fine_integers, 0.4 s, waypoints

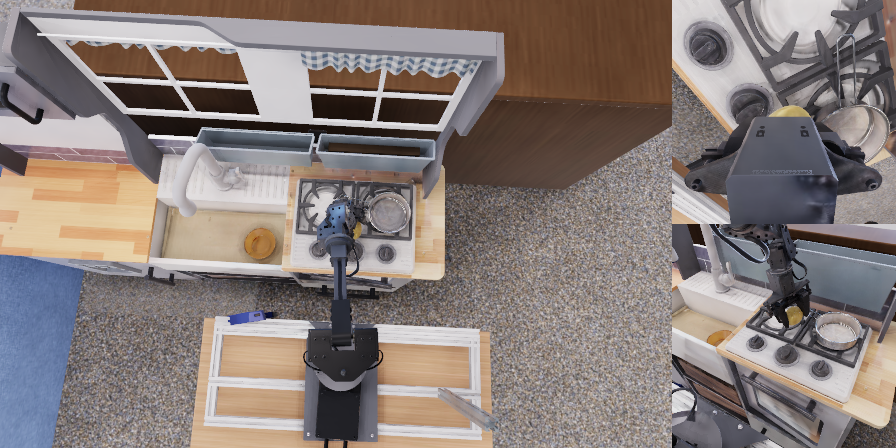R 282 -8 90, 4 -22 -98, 90 -43 13, 42. Camera 76 17 1045, 22 2 -98, 8 -100 0
28224,-808,9041,24898,15506,-1245,4152

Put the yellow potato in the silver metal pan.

33070,-8008,7869,26712,15712,-73,2478
